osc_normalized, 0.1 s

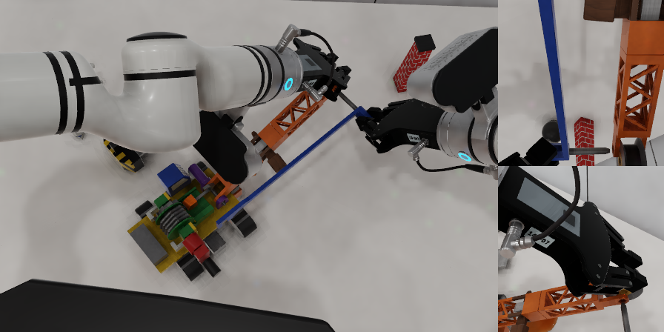R 403 -205 145, 50 42 -75, 62 -78 -2, 14. L 467 -161 173, 46 -58 -67, 79 61 1, 17. Camera 97 -34 756, 38 -2 -93, -4 -100 0

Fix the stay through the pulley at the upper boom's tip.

[0.000, 0.000, 0.000, 0.000, 0.000, 0.000, 1.00, -0.003, 0.000, -0.016, 0.000, 0.000, 0.000, 0.91]
